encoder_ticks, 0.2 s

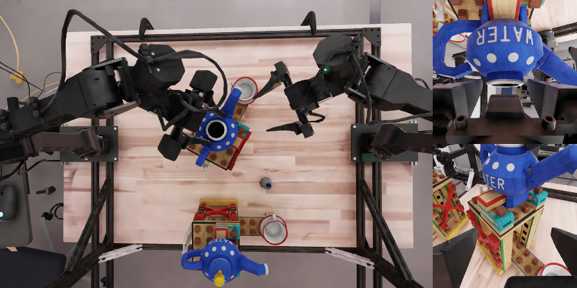R joints -29 77 61 -20 -44 -27, 72 -77 267, -34 84 -42, 93 37 -1, 79. L joints 18 90 94 -49 36 31, 32 40 328, -37 -73 -57, 89 -46 1, 57. Camera -2 8 850, 0 5 -100, 0 -100 -5
1720,2925,2745,1817,1542,1742,79,2254,3071,3116,1495,2455,2397,57

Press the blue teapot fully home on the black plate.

1720,2925,2745,1817,1542,1742,80,2254,3071,3118,1494,2454,2397,59
